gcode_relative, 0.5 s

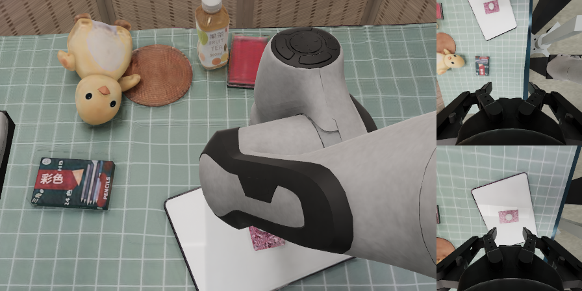R 438 -92 140, -3 3 -100, -100 -9 3, 62. L 327 255 310, 0 -1 -100, -100 -1 0, 85. Camera 103 -13 867, 50 0 -87, -1 -100 0

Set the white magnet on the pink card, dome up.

T1 G91 G1 X0.2 Y-0.8 Z-0.5 A0.0 B0.0 C0.0 S61.8
